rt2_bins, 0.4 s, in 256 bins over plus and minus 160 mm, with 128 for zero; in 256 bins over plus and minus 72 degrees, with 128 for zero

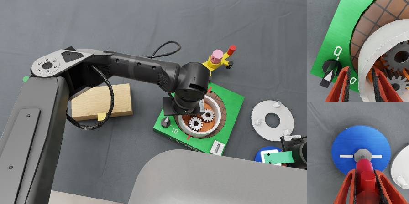R 266 -274 98, 0 0 -100, 98 20 0, 22. L 361 20 90, -1 0 -100, 18 -98 0, 25. Camera 160 73 787, 31 4 -95, 13 -99 0

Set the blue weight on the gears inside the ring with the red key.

0 146 161 165 128 128 122 235 130 130 139 128 129 128 191
